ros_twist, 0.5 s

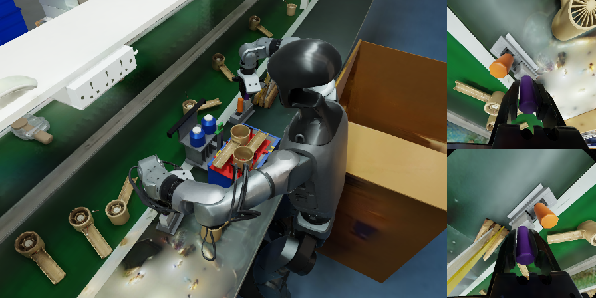R 294 -275 89, -3 1 -100, 77 64 -2, 20. L 271 261 86, -5 -3 -100, -81 59 2, 20. Camera -78 568 801, 33 -59 -74, -87 -48 0

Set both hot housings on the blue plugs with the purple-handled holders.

right_twist: {linear: {x: -0.059, y: 0.001, z: 0.046}, angular: {x: 0.25, y: 0.04, z: -0.32}}
right_gripper: {position: 0.000}
left_twist: {linear: {x: -0.040, y: 0.008, z: 0.035}, angular: {x: -0.33, y: -0.04, z: 0.34}}
left_gripper: {position: 0.000}
